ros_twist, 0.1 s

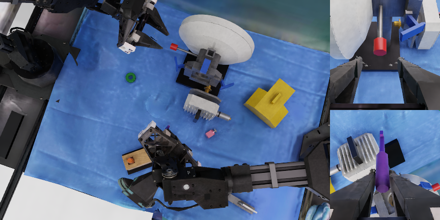R -105 17 197, 48 14 -86, 35 87 34, 13. L 141 120 178, -6 -87 -49, -100 7 -1, 38. Camera -185 8 911, 19 6 -98, 31 -95 0

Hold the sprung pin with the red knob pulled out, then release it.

right_twist: {linear: {x: -0.038, y: 0.021, z: 0.018}, angular: {x: -0.60, y: 0.08, z: 1.61}}
right_gripper: {position: 0.000}
left_twist: {linear: {x: 0.000, y: 0.000, z: 0.000}, angular: {x: 0.00, y: 0.00, z: 0.00}}
left_gripper: {position: 0.038}
